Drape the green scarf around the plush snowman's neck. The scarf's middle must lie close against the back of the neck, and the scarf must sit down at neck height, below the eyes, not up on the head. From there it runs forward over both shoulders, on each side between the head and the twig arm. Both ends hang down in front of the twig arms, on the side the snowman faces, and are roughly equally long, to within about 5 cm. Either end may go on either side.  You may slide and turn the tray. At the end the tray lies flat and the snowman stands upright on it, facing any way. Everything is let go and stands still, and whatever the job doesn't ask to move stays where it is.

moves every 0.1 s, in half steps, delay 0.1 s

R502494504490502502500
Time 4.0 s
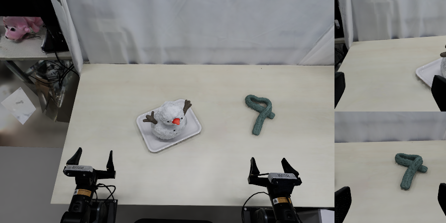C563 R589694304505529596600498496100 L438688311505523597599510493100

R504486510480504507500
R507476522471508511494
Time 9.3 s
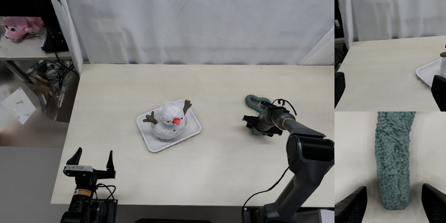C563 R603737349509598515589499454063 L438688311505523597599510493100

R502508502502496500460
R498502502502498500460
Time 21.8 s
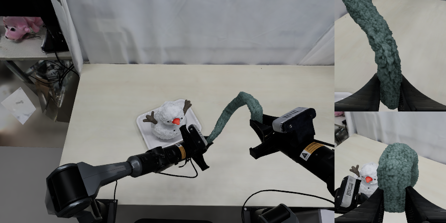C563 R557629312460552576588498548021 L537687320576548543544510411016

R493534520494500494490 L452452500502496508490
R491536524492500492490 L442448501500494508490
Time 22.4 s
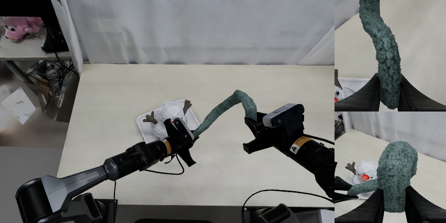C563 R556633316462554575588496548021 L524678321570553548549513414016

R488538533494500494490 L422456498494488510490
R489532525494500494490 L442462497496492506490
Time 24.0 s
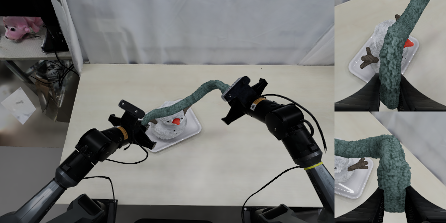C563 R550654347473567569567462563021 L481667326537574557584500445015

R485564565487490483490 L455448520504478494490
R490548545489494488490 L469460514504486496490
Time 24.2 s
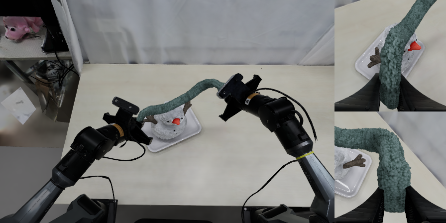C563 R549659352475570566564460566021 L477663328534573560587499451015

R484528551492496492490 L475470531504490500490
R475512561492496494490 L478478549502490506490
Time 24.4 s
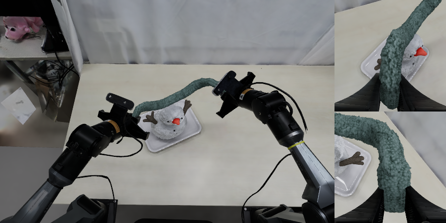C563 R548662356476572565561460568021 L475661330533571562589498455015

R467508574490496494490 L479480567502490510490
R476512549490496494490 L486490549500496508490
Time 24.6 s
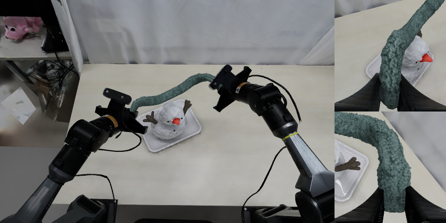C563 R545661363476573564561460569021 L473659336529571564591500458015

R476522539490496494490 L488510549494498510490
R470524539488496495490 L491526557491500512490
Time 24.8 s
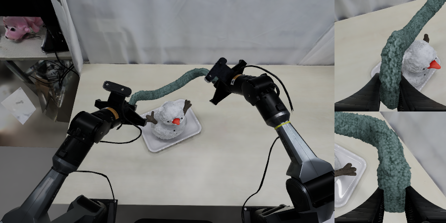C563 R544662367476574563560460570021 L472659340526572564591503460015

R464526548488494495490 L493536568487498515490
R473526531488496497490 L496526546490500510490
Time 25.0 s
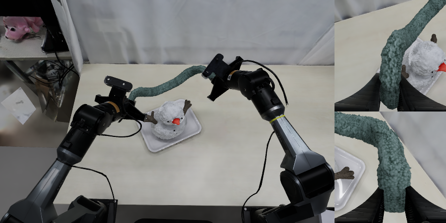C563 R541663372477576561559461571021 L471663346522575562592505460015

R473544513486498497490 L508538534488500507490
R468562504484498499490 L515552527484500503490
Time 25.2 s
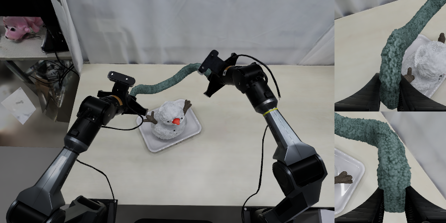C563 R539665374477577559558462572021 L471666349521578560592506461015

R460576502482498499490 L522568531482500503490
R472560501486500501490 L517548523488500501490
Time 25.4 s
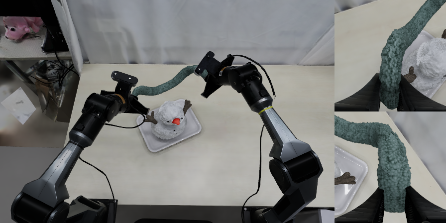C563 R537670374477580556557465574021 L472672351519581555592506460015

R462558498486504507490 L531540525494496494490
R450560494489508513490 L545540528495494488490
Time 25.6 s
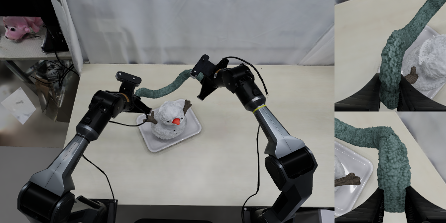C563 R534673374477581554558467575021 L473676354518583553592505461015

R437572491487512515490 L556550533495490484490
R445582475485514517490 L561554511495490480490
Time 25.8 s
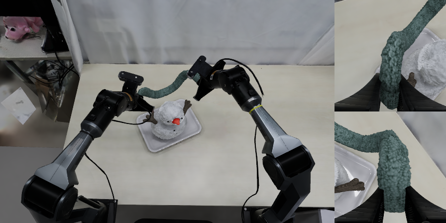C563 R529677374475581553561471573021 L476680357519583553593501464015

R460586458485518519490 L563556487495488476490
R478568461489514515490 L549540480497492480490
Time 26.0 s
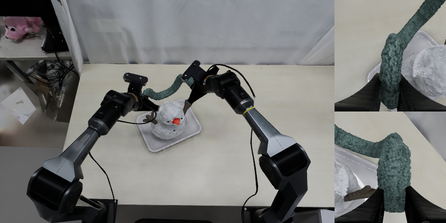C563 R525685371473582551566477572021 L480685357522582553594496467015

R496552452491514514490 L544540466493492482490
R505542444493514512490 L542546454489492482490
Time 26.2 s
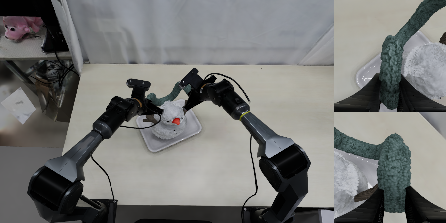C563 R525690368473582550569480570021 L483688355524582552595492470015

R507538444493512512490 L538542452489492484490
R511538437492512510490 L535534442491492482490
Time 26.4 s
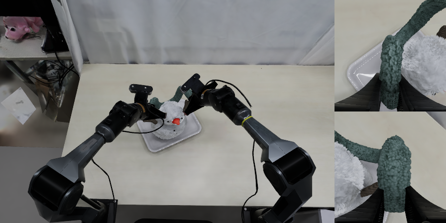C563 R526693363472582550572484567021 L486694350526583550595487473014

R517538429492510510490 L537524434493494480490
R519534431494510510490 L535516436493494482490
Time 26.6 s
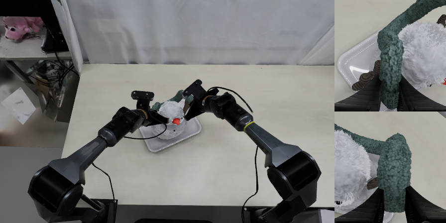C563 R527695358471582549574487565021 L488697345528583548595482475014

R517540433496506510490 L535524440495498484490
R513548435498504510490 L537536442497500484490
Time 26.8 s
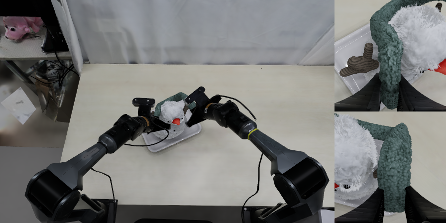C563 R529698353470582550576488564021 L491700341530583547595478477014

R509552439500502508490 L535542446497502484490
R507560442500502508490 L532542450503508488490
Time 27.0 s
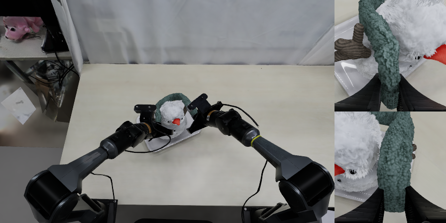C563 R530702348469581550576490564021 L493704336533583546594474478014

R507568444500502508490 L528540453508514490490
R508564452500502506490 L524534459510516492490
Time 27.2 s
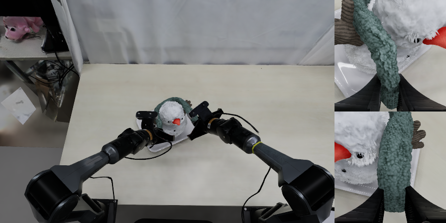C563 R530707343467580551577491563021 L495709332537581545593472475014

R506562454504500510490 L520542463514520493490
R504560454511498514490 L520554463518522491490
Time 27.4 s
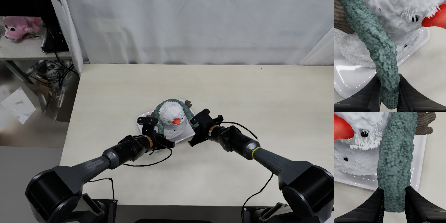C563 R530712340466578552578493563021 L496712329540579546591471471014

R502546462511496512490 L517546469516520493490
R497550478513496511490 L515548481518514491490
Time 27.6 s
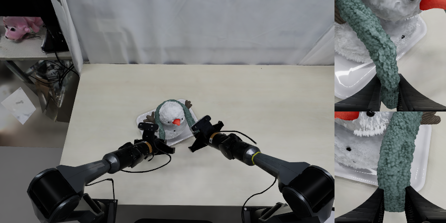C563 R531715337462574555577493563021 L497717326545576547589470465014

R492554490515496511490 L516546491518510489490
R494554492512496509490 L514540495516508489490
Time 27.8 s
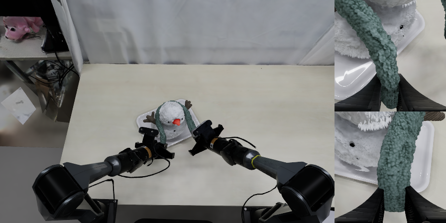C563 R530718337459570558577493564021 L498721325548572549587469461014

R496548498510498506490 L506532506514504491490
R498542504506500502490 L503526512514502495490
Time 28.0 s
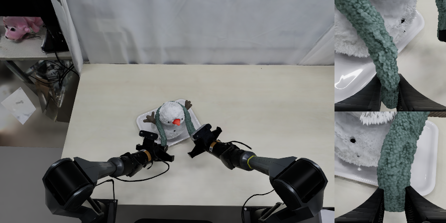C563 R529722337456566560576493564021 L499724326551569552585468459014

R500540506504500500490 L499524516512502499490
R502536504 L495520514510502502490
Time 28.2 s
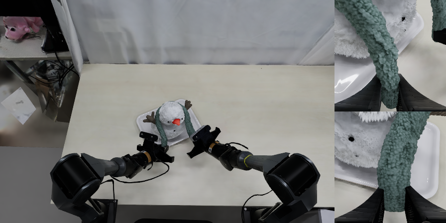C563 R528724338455565562576492564021 L499726327552566553584468457012

R504532504502500498490 L493518514508500502490
R504530502 L493516512506500502490
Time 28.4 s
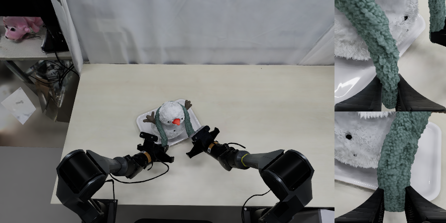C563 R527725339455564562576492564021 L499727328552565555584469456012

R502528502502500498490 L493516512506500502490
R502528502 L492516510506500502490
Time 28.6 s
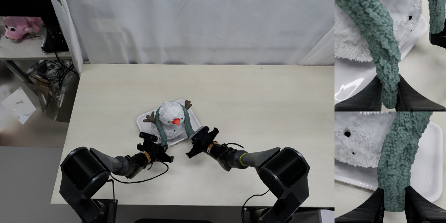C563 R527727339454563563576491564021 L499728329552564556584470456012

R504526504500502498490 L494514510506500502490
R506520502 L496508506
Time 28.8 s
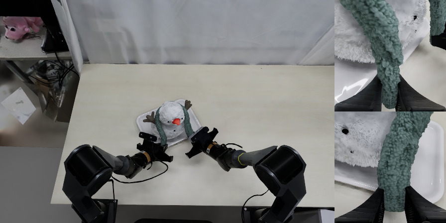C563 R527728340454562563576491564021 L498729330552563557584470456012

R506514500 L496504502
R504512498 L496504500
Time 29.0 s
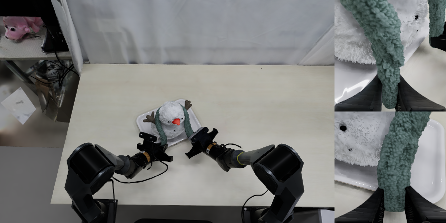C563 R527729340454562563576491564021 L498729330553563557584470455011

R504512498 L496504500
R506510498 L496504500
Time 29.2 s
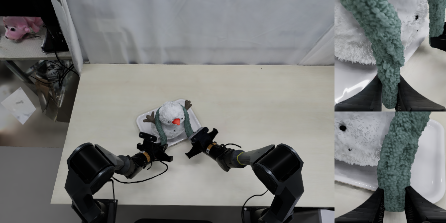C563 R527729340455562564576491564021 L498730330553563557584471455011

R504508498 L496504500
R502506498
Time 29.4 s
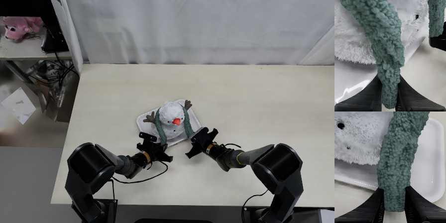C563 R527729340455563564577491564021 L498730330552563557584471455011

R502506498
R502504498
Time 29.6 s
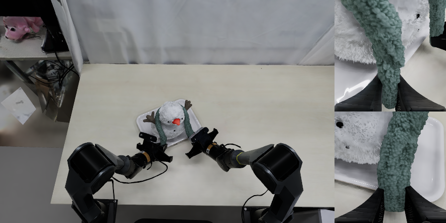C563 R527730340455563563577490563021 L498730330552563557584471455011

hold
hold
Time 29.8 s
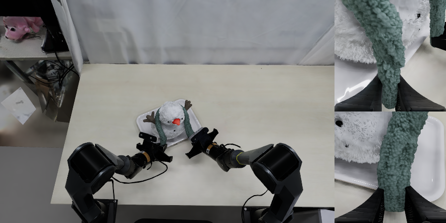C563 R527730340455563563577490564021 L498730330552563557585471455011

hold
R502500498500500500535 L502500500500500500540
R502500498500500500535 L502500500500500500540
R502500498500500500526 L502498500500500500534
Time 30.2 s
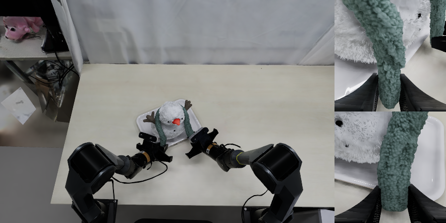C563 R527730340455563563577490564048 L498730330552563558585471455041

R500500498500500500507 L500498500500500500514
R500500498
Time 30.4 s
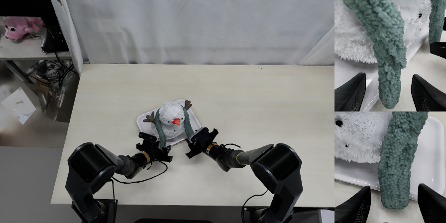C563 R527730340455563563577490564054 L498730330552563558585471455055

hold
hold
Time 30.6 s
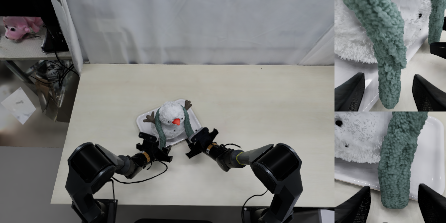C563 R528730340455563563577490563054 L498730330552563558585471455055

hold
R509484488 L492482490
R519468475498500500500 L483464479498500502500
R530450459496500498500 L468448463496500502500
